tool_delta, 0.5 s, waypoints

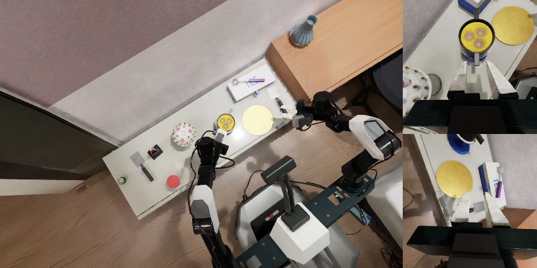R 358 1257 285, -77 60 21, -18 -53 83, 29. L 77 1298 177, 27 70 66, 92 0 -38, 37. Camera 1418, 0 99 15, 100 0 0

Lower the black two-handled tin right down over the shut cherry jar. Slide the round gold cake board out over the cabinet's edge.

R516522538516509463479 L499500502499500501499
